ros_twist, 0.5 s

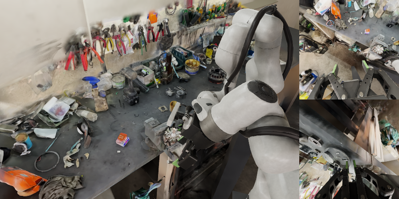R 375 -102 33, 53 -35 -77, -3 90 -43, 20. L 346 356 397, 48 -2 -88, -2 -100 2, 88. Camera 324 808 997, 20 -74 -64, -96 -27 1

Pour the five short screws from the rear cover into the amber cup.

right_twist: {linear: {x: 0.005, y: -0.007, z: -0.014}, angular: {x: 0.00, y: -0.02, z: 0.00}}
right_gripper: {position: 0.000}
left_twist: {linear: {x: 0.000, y: 0.000, z: 0.000}, angular: {x: 0.00, y: 0.00, z: 0.00}}
left_gripper: {position: 0.088}
